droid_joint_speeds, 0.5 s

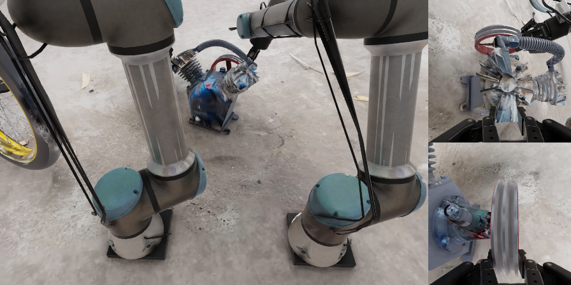R joints -72 -117 -89 -59 113 -230, 641 -65 150, -4 39 -92, 93 -32 -18, 37. L joints -61 -98 -100 -101 52 -120, 512 194 247, -3 -73 -68, -33 -64 70, 35. Camera -338 5 751, 69 4 -72, 4 -100 -2

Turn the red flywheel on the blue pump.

[0.03, -0.01, 0.07, -0.04, 0.00, 0.03, 0.75, 0.00, 0.00, 0.00, 0.00, 0.00, 0.00, 0.78]
